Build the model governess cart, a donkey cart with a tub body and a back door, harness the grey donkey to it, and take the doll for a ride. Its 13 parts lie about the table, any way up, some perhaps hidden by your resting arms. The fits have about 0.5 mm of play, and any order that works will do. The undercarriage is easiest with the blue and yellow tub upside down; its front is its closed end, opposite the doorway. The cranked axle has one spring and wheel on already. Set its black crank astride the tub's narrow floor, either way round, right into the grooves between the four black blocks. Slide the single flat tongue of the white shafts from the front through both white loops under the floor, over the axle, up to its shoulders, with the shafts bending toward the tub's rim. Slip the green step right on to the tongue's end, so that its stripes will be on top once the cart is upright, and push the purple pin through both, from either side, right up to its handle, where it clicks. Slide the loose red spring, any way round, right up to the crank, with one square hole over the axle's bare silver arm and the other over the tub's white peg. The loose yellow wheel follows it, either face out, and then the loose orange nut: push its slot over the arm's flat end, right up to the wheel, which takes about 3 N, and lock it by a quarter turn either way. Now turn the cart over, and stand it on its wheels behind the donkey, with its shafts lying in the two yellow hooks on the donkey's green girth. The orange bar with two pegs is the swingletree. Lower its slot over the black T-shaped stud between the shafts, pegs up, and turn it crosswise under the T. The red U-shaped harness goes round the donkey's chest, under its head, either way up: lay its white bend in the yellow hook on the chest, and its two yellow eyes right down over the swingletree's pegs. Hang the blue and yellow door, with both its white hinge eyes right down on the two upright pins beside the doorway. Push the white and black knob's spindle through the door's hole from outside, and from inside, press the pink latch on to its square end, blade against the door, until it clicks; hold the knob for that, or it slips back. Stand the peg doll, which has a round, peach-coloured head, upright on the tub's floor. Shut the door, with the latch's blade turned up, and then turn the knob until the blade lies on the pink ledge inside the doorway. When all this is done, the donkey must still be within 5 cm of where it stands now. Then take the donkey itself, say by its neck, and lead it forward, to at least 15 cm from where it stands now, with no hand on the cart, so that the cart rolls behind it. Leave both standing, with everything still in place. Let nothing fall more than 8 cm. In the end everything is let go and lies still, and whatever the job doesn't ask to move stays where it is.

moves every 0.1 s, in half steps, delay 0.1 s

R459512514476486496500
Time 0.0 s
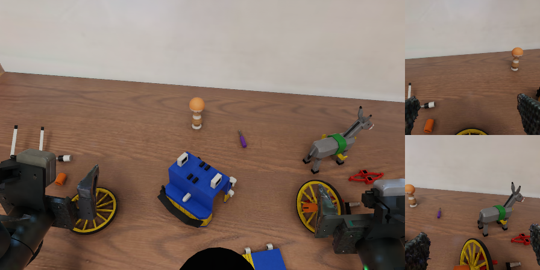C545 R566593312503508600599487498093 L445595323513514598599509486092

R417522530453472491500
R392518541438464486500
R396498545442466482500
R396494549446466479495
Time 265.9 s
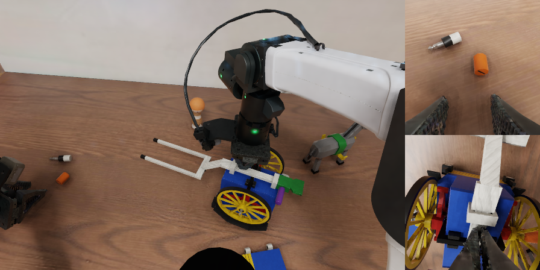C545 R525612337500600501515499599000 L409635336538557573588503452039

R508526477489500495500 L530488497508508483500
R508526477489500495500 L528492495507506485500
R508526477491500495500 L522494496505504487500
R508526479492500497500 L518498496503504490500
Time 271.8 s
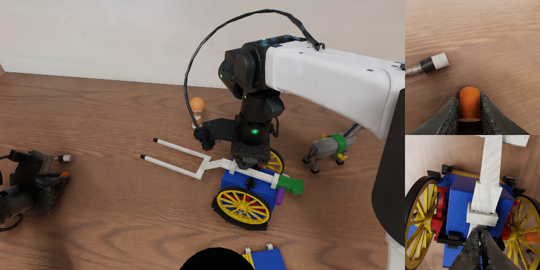C545 R525612337500600501515499599000 L419640348537549579590501457018

R508526477489500495500 L507438493490498497500
R508526479491500495500 L511408493481496496500
R508526479492500497500 L514408499474494497500
R508526479492500497500 L516414515472494497500
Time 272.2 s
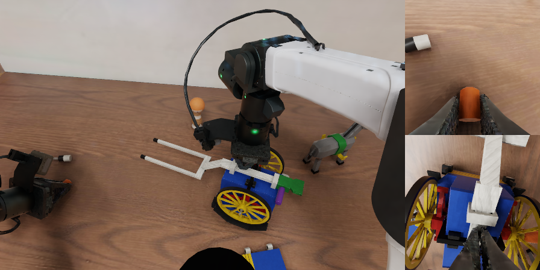C545 R525612337500600501515499599000 L422639341540559570591486461018

R508526477489500495500 L518436516465492491500
R508526477489500495500 L519448512461488490500
R508526477489500495500 L521452512455486490500
R508526479492500497500 L527452509451484489500
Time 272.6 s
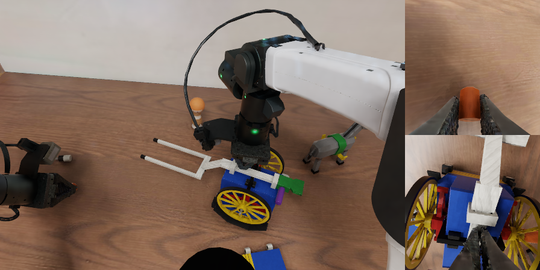C545 R525612337500600501515499599000 L430634335545577545589464472018

R508526479492500497500 L529456509445484497500
R508526477489500495500 L533468505440482504500
R508526477489500495500 L534476501437484516500
R508526479492500497500 L534478499438484526500
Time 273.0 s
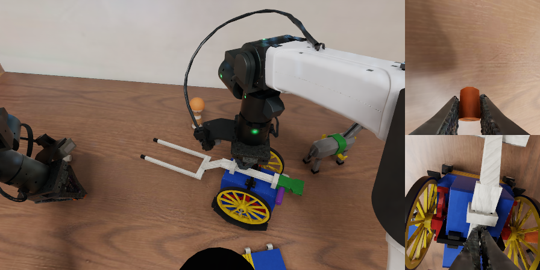C545 R525612337500600501515499599000 L438631329547588512589454493018

R508526479492500497500 L530482501445486536500
R508526477489500495500 L528484503452488541500
R508526477489500495500 L525488506460488540500
R508526479492500497500 L525490508466488538500
